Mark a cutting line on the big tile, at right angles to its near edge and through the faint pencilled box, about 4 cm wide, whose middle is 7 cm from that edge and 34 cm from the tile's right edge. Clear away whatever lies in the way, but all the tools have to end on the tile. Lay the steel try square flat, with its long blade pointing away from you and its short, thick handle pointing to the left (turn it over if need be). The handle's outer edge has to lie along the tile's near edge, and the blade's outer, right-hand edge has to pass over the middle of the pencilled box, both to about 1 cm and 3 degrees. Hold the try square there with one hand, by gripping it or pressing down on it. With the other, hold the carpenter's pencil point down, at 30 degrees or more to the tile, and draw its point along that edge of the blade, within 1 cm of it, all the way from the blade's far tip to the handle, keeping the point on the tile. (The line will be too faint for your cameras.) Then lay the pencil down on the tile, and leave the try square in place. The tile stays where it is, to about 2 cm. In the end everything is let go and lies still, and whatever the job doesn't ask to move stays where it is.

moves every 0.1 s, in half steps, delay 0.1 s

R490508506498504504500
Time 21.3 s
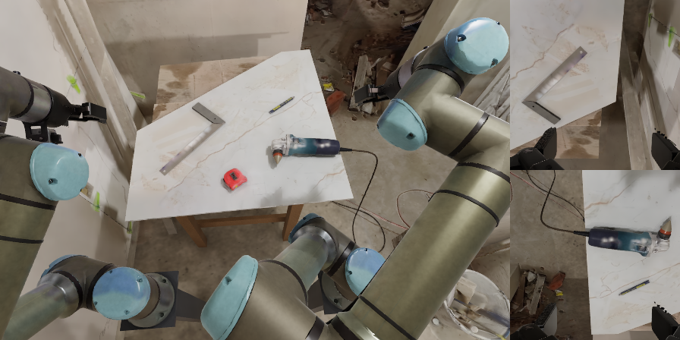C560 R573636376497587549400500493088 L393637365497588548400501492088

R480514512499510506500
R450534530496522516500
R429548544495532522500
R403568559492544532500
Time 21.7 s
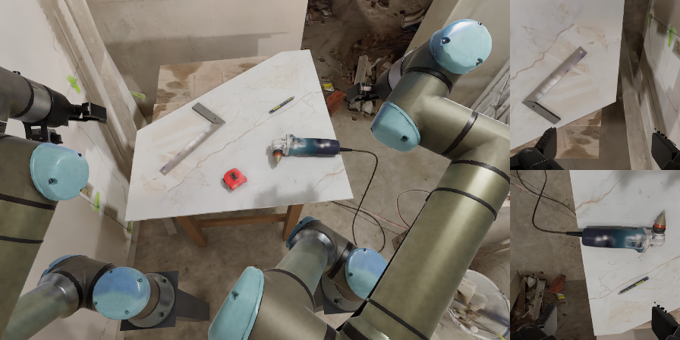C560 R566641381495587548401491506088 L393637365497588548400501492088

R395574564491548534500
R387580567489552537500
R387578567488552535500
R386580566488554535500
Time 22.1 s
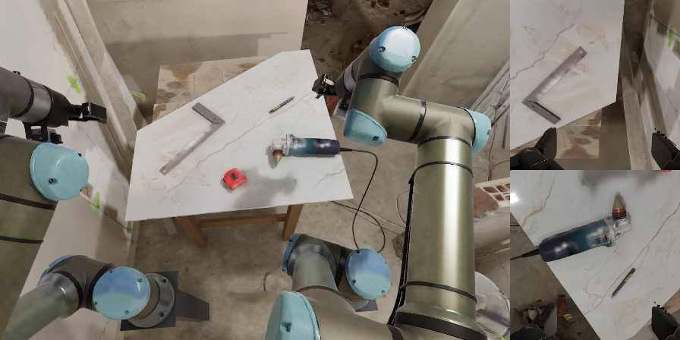C560 R546655393491589545412471538088 L393637365497588548400501492088

R386578569487552534500
R387580567487552534500
R386578569485552533500
R387576567486552531500
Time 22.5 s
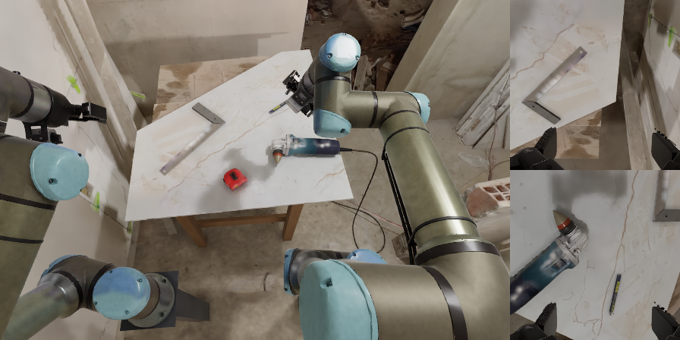C560 R525669405486590541437460567088 L393637365497588548400501492088

R388574570485554533500
R388576570486554531500
R386576569483554532500
R385576568482552529500
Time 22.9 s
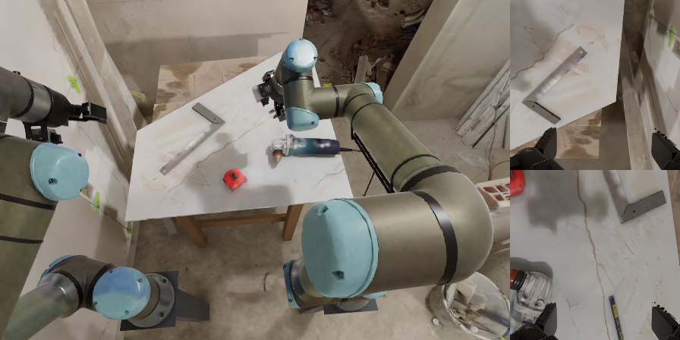C560 R504684418482591538473458587088 L393637365497588548400501492088

R386576569481552531500
R386578569482552529500
R386578569480554528500
R385576568479554527500
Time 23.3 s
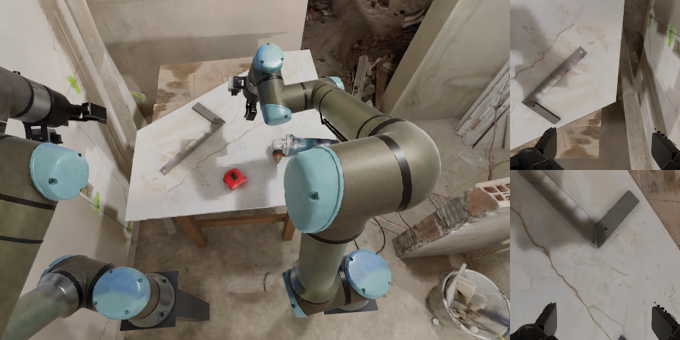C560 R484698431477591534511467594088 L393637365497588548400501492088

R386576569479554527500
R387578567479552527500
R387578567479554527500
R396572563478548524500
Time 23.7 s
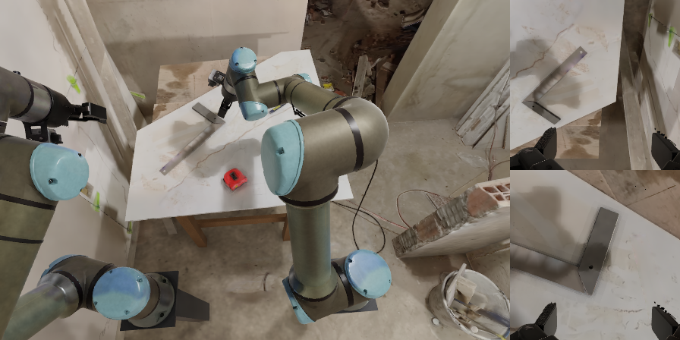C560 R463712443472591530547485587088 L393637365497588548400501492088

R407564555480544521500
R435546538486530513500
R456532524491520509500
R481512510496508503500
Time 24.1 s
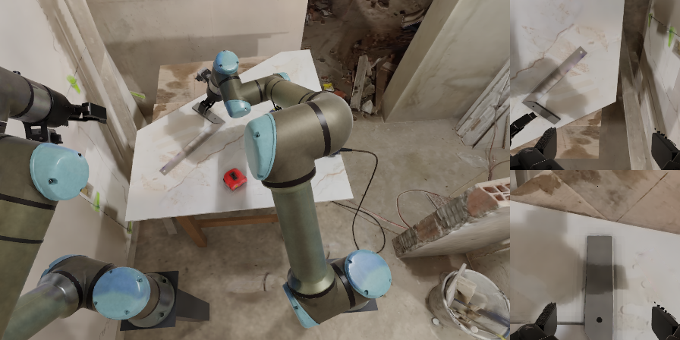C560 R450721451469591528566499575088 L393637365497588548400501492088

R491506504
hold
hold
hold
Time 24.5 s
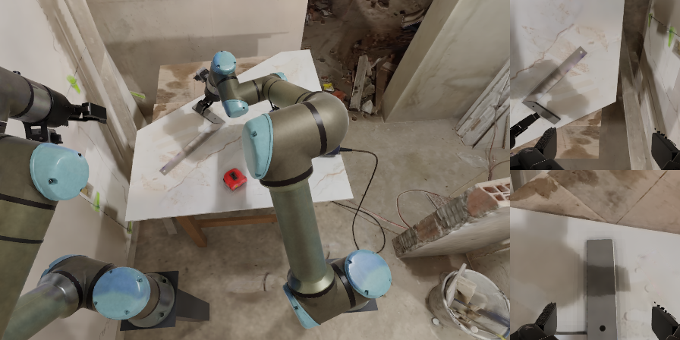C560 R449722452469591528567500574088 L393637365497588548400501492088

R498514499500500500477
R500528500500500500477
R499558502500500500478
R500580500499500502495
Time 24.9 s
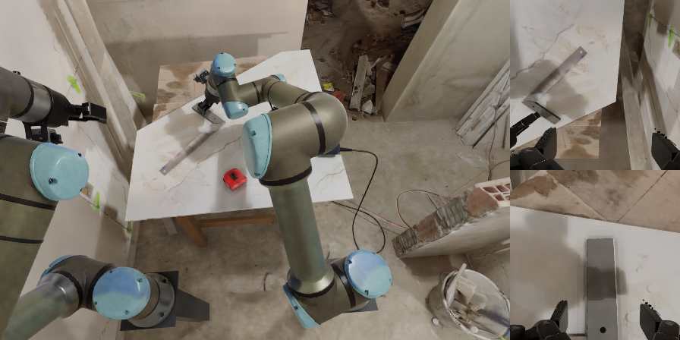C560 R448726452469591528567500574064 L393637365497588548400501492088

R500574500
R501554498
R502534501
R503530499
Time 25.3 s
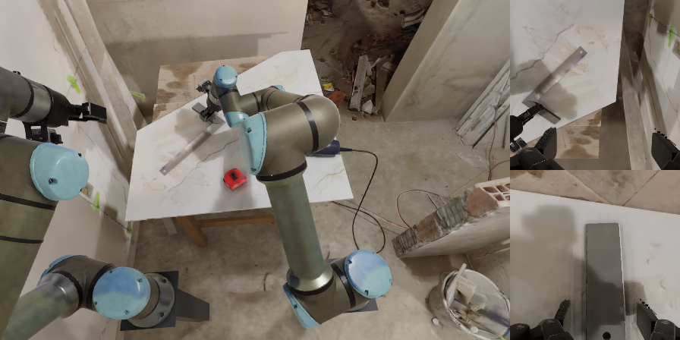C560 R448737452468591528567501574064 L393637365497588548400501492088

R503516499
R503508499
hold
hold
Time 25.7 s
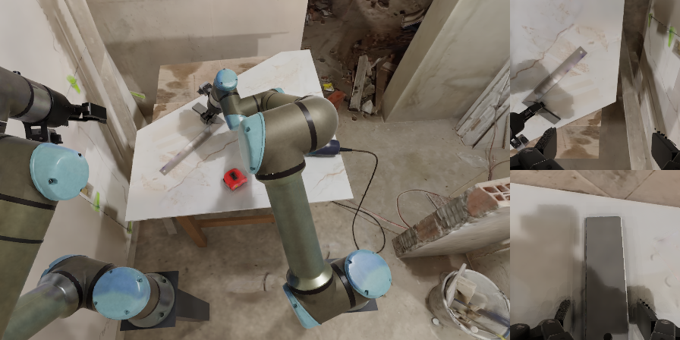C560 R448739452468591528567501574064 L393637365497588548400501492088

hold
R502502501500500500460
R502500501500500500460
R502500501500500500460
R500498500500500500460
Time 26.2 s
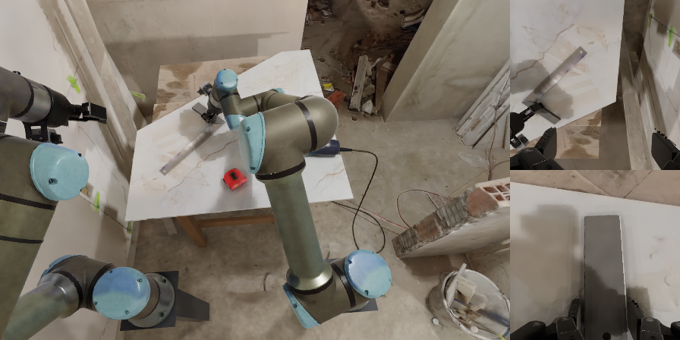C560 R449739452468591528567500574040 L393637365497588548400501492088

R499500497500500500461
R499500497500500500461
R499484497500500500461
R499466497
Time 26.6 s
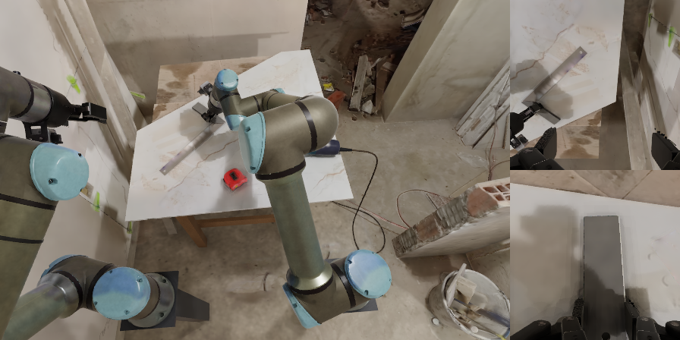C560 R449739452468591528567501574040 L393637365497588548400501492088

R498450499
R497444501
R496462503
R496478503
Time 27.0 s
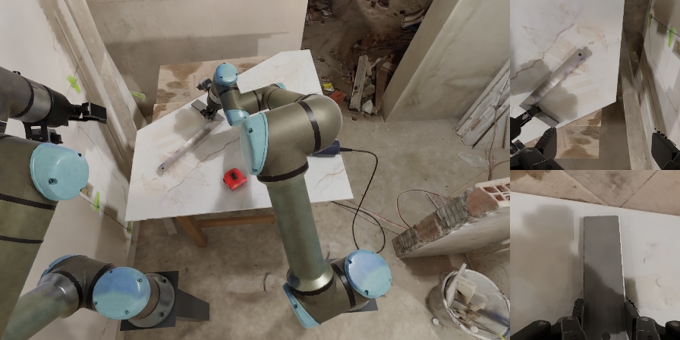C560 R449732452469591528567501574040 L393637365497588548400501492088

R496492503
R497494501
R497494501
R497494501
R497494501
R500496500
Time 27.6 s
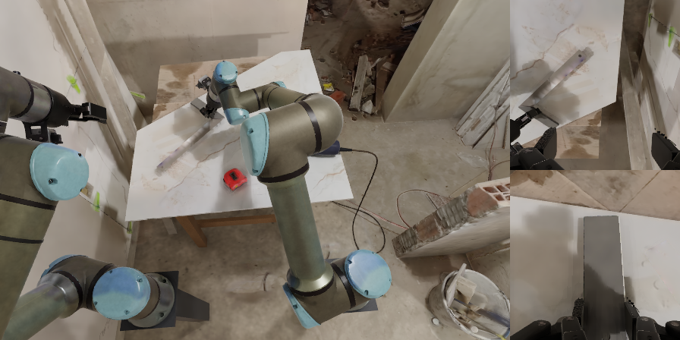C560 R448731452468591528567501574040 L393637365497588548400501492088

hold
hold
hold
hold
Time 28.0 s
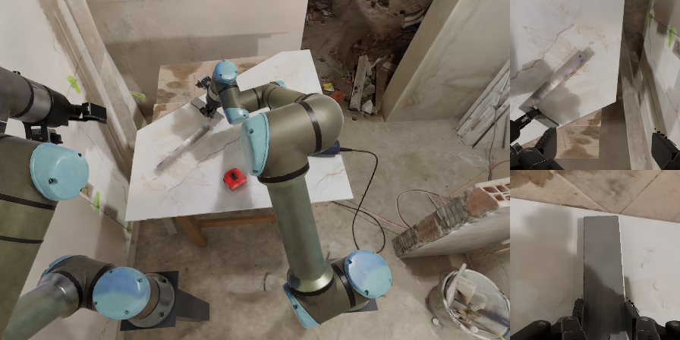C560 R448730452468591528567500574040 L393637365497588548400501492088

R502486496495500502490 L512502502499496493479
R504472493488500501490 L525504504499494486479
R514432482471502507490 L559510513498486465479
R521404473459504510490 L584514517497480451495
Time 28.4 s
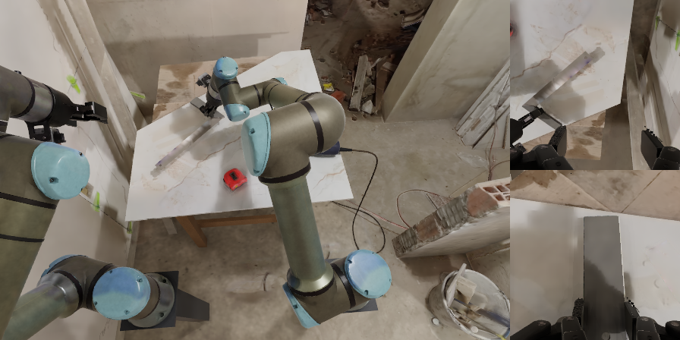C560 R449726450468592521567507574040 L398638365503588547401510489067

R540378451437506516490 L614520524493470433500
R550376436424506519490 L627522525492468426500
R566380422414508522490 L637522528491464418500
R569388417412508521490 L637522528491466418500
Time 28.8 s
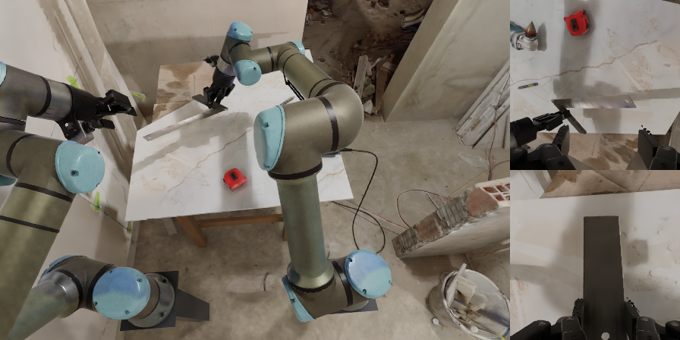C560 R458703439457588480567546559040 L420641370534581548420552469067

R574396412409508522490 L636522530491466418500
R574400412407506521490 L637522528493466419500
R575398415409508522490 L637522528491464418500
R574398417409508522490 L637520528491466418500
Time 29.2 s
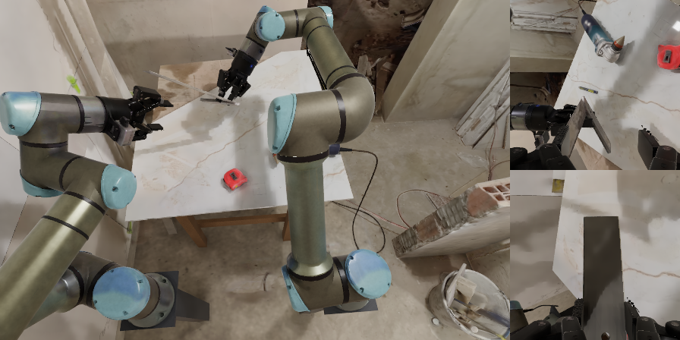C560 R471684422445557438560578518040 L445645375560558555465581453067

R574398417409508522490 L634522529491466418500
R574396417408508524490 L634520529493466419500
R567406425416506521490 L620520526491468427500
R563414434423506518490 L606518522492472434500
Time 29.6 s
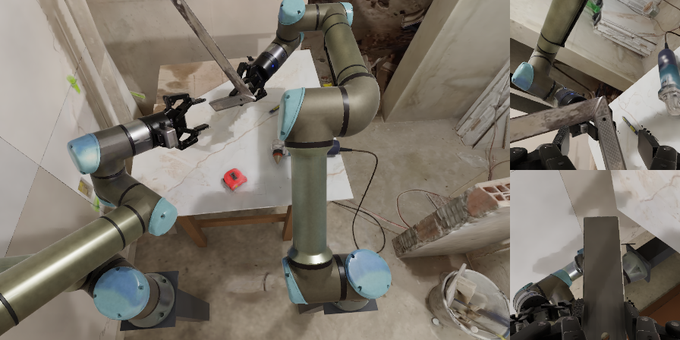C560 R485664407437507423548582468040 L470648381569527568520583447067

R543442453446504512490 L571514515494482456500
R530460469464504508490 L549510510497488471500
R512482486486502504490 L520504504499494488500
R506492497493500501490 L511504501
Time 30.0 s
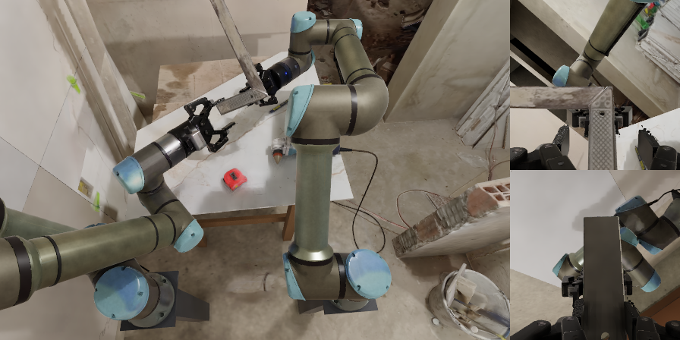C560 R491656400436482426542573446040 L480650383566513574543574448067

hold
hold
hold
hold
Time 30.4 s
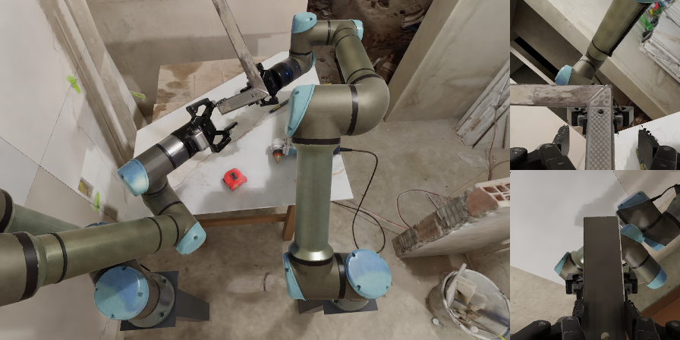C560 R491655400436482425543573446040 L480650383566513574543574449067

L504508514
L508514527
L517526557
L525536577
L524536574
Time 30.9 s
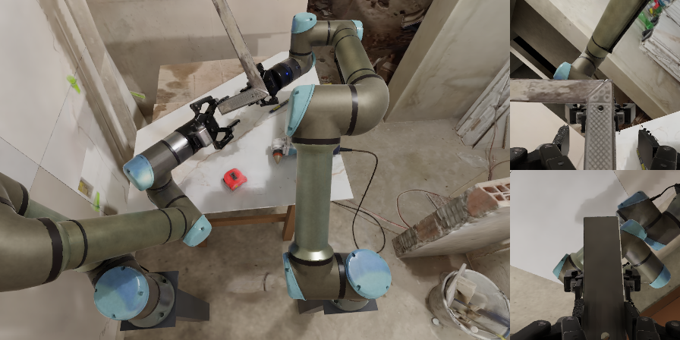C560 R491655400436482425543572446040 L483654392566513574543574448067

L517526552
L511514531
L509510525
L504504514
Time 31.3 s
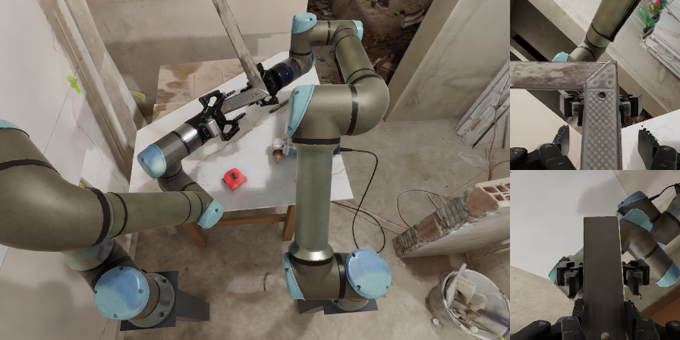C560 R491655400436482425543572446040 L486658399566513574543574448067

L501500507
hold
hold
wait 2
L501500503500500500486
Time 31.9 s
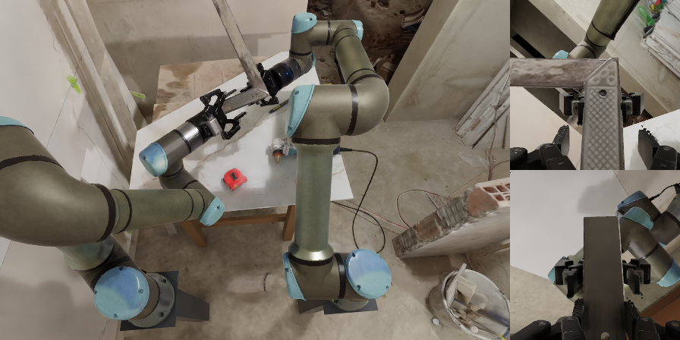C560 R491655400436482425543572446040 L486658400566513574543574448067

L502502505500500500486
L502504505500500500486
hold
hold
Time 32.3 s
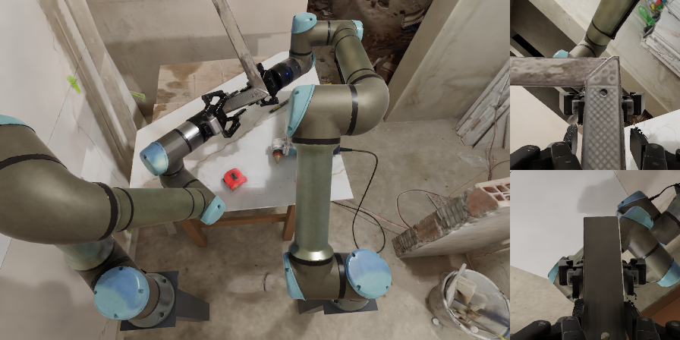C560 R491655400436482425543572446040 L486659401566513574543574448053

hold
hold
L500498500500500500460
L500498500500500500460
L500500500500500500460
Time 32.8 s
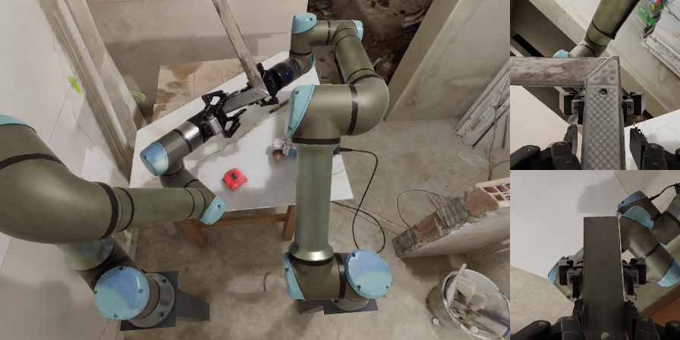C560 R491655400436482425543572446040 L486659401566513574543574448040

L500500500500500500461
L500500500500500500461
L500500500500500500461
hold
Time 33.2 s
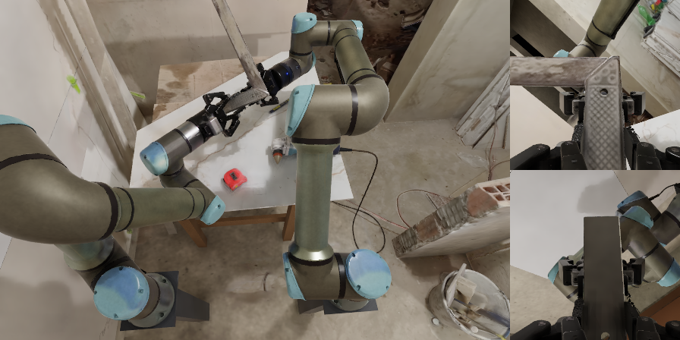C560 R491655400436482425543572446040 L486659401566513574543574448040

hold
R500500500500500500540
R500500500500500500540
R500500500500500500540
R500500500500500500539
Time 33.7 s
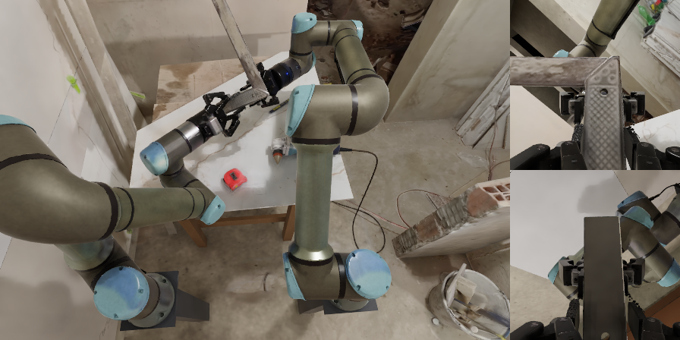C560 R491655400436482426543572446061 L486659401566513574543574448040

R509504509502502496527
R516506520504504493514
R540518548511508483500 L499506493496502503490
R554526569517512473500 L499512488494502503490
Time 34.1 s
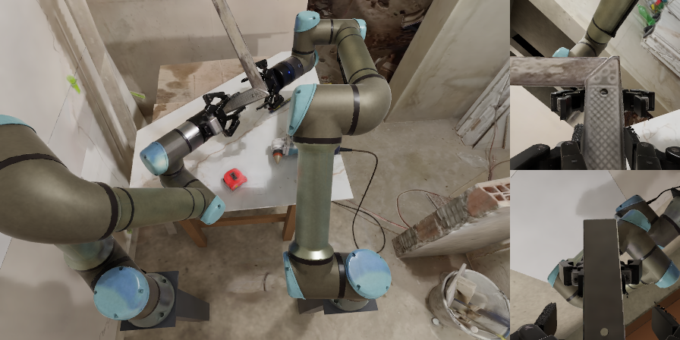C560 R494657403433487427545572447088 L486659401566513574543574448040

R562550592527524453500 L497530471485502508490
R556566600535530439500 L494546460478502511490
R547574600540536429500 L491566441467506514490
R540574594540536429500 L489578431461506518490
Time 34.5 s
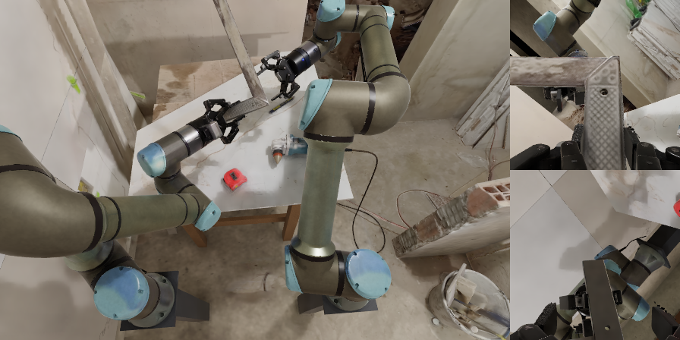C560 R504668422424526440560564452088 L485667394566527570537569438040

R539574589540536429500 L490588420456508519490
R541574590541534427500 L491588418456506519490
R541576590541536427500 L490590417456506519490
R536574590541536427500 L490590417456506519490
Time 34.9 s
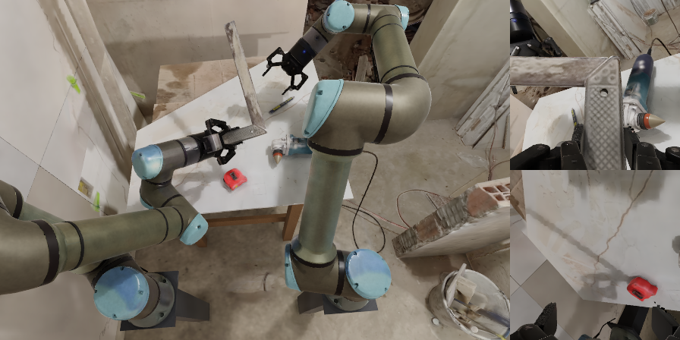C560 R512683439438572470575544451088 L483683380564554555526553419040

R539574589540536429500 L488590416455508521490
R540574591540534429500 L488590416453508520490
R541572590540534429500 L488590416455508521490
R541572590541534427500 L489592419456506519490
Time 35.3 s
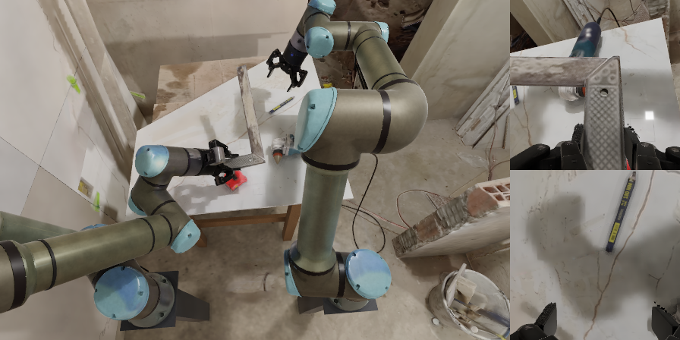C560 R520697456474597503578523442088 L481700364557575533516529406040

R535582575541536427500 L491596427458506519490
R531588562541536427500 L493598437461506518490
R517586536537532436500 L495590454470504514490
R512582520533528443500 L498576470476504510490
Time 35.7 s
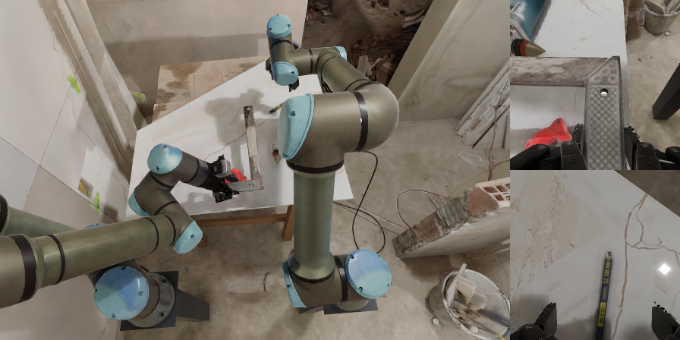C560 R526712468524593529570505428088 L480717352549586511510507401040

R504562505522520459500 L499552486486502506490
R502544501514514474500 L500534491491502504490
R498520499506506489500 L499514497
R498508499 L501506498
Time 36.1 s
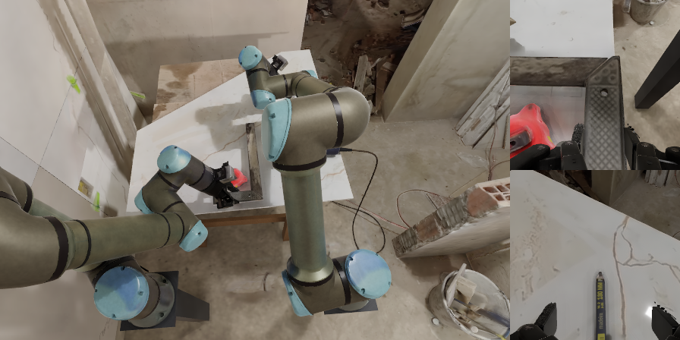C560 R526721469544582535562500422088 L480724350547588504509500400040

R499502497
hold
hold
hold
R498512499500498500460 L496518498500500504490
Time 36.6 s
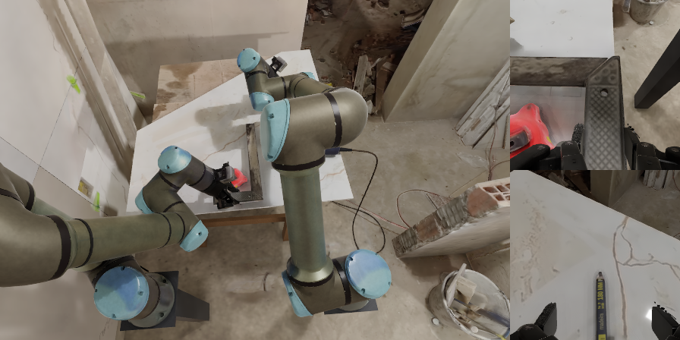C560 R526721469544582536562500422088 L480725350547588504509500400040

R498526499500498500460 L495536497498500508490
R499556497500498500460 L492558498498500512490
R501578498500498500475 L492566498498500512490
R501572498498498499491 L494554499500500509490
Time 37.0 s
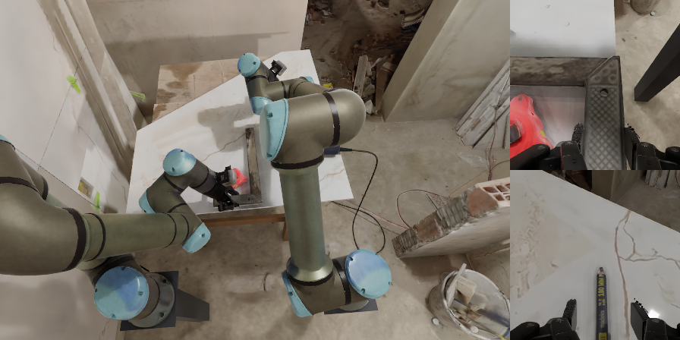C560 R526729469544582536563500423046 L479733350541591504509500400040

R501554498 L496534498
R501532498 L500512500
R502526501 L500506500
R500516500
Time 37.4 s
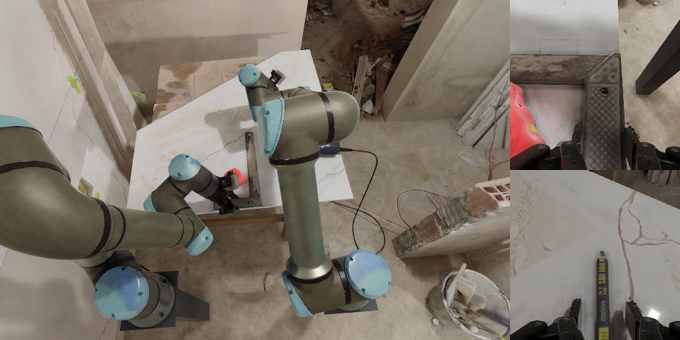C560 R526737469544582536564500423044 L478737350540592504509500400040

R500508500
hold
hold
R501502498500498500460
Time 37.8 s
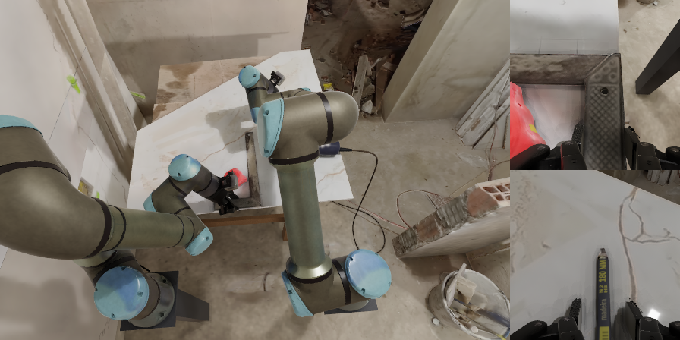C560 R526738469544582536564500423044 L478738350539592504509500400040

R501502498500498500460
R500500500500500500460
R502498501500502500474
R502498501500500500488
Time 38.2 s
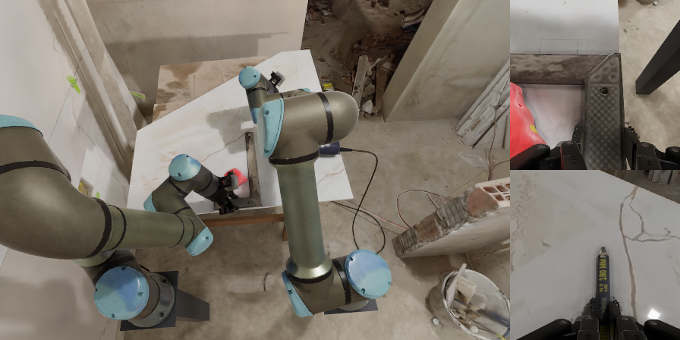C560 R526738469544582536564499423012 L478738350539592504509500400040

R500500500500498500488
R500490500500500500488
R502480501
R502454501
